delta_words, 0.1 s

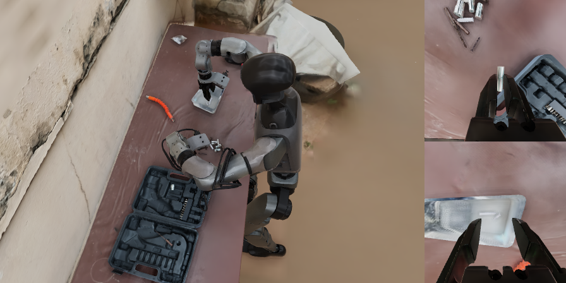R 0 1045 946, 18 98 -4, -37 2 -93, 45. L -59 1055 632, 31 94 14, 42 -1 -91, 9. Camera 1119, 1 83 56, 100 -1 0

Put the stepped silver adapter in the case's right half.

R left 6 near 30 tipnear 1 ccw 1 close 1 L left 13 up 1 near 26 ccw 4 tipright 1 close 9
